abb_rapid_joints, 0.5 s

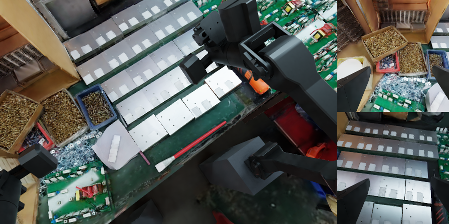R joints 2 74 74 -46 -1 -8, 359 -244 252, 69 4 -72, 15 -99 8, 86. L joints 1 71 73 -44 0 0, 355 267 272, 75 2 -66, 2 -100 -1, 86. Camera 145 -3 747, 22 -15 -96, -56 -83 0
T_ROB_R: MoveAbsJ [2.1,74.0,74.2,-46.2,-0.9,-7.8], vmax, fine, tool0;
T_ROB_R: g_MoveTo 86.0;
T_ROB_L: MoveAbsJ [0.9,70.6,73.2,-43.9,-0.4,0.3], vmax, fine, tool0;
T_ROB_L: g_MoveTo 86.0;

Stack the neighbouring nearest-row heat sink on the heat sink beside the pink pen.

T_ROB_R: MoveAbsJ [12.3,90.3,77.7,-56.4,-0.8,-34.1], vmax, fine, tool0;
